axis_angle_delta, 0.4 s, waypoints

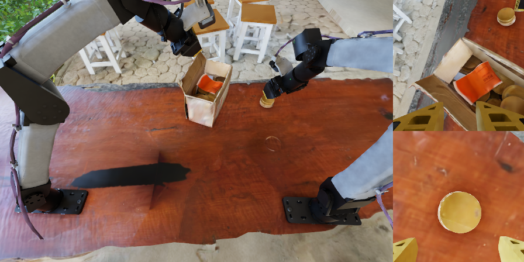R 402 -331 85, 38 17 -91, 41 -91 0, 63. L 401 -34 270, 45 -58 -68, -89 -34 -30, 22. Camera -91 -58 552, 55 4 -84, 4 -100 -2

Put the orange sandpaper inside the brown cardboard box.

done
